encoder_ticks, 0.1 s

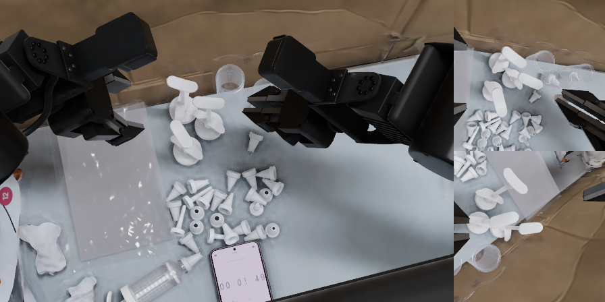R joints -12 -37 38 -123 -28 61 12, 383 -49 147, 37 56 -75, 83 -56 -1, 10. L joints -53 50 -70 -116 22 56 -46, 409 119 193, 4 -42 -91, -100 -9 0, 54. Camera 160 45 921, 22 -5 -97, -22 -98 0
1910,1627,2486,651,1728,2745,2186,10,1448,2622,1247,728,2296,2682,1521,54

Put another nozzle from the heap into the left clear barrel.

1828,1655,2512,719,1750,2742,2245,4,1448,2622,1247,728,2296,2682,1521,54
